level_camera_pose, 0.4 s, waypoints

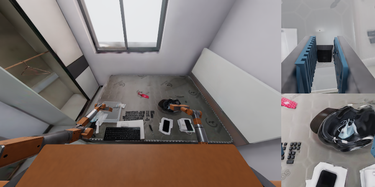R 393 760 529, 0 69 72, 100 2 -2, 88. L -430 931 558, 4 93 36, 99 0 -12, 16. Base. Camera 1148, 0 73 69, 100 0 0
R598690382500569572600502498088 L392733390504593536599500488016 B500500500

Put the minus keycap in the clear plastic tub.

L392739391504593536599499490000
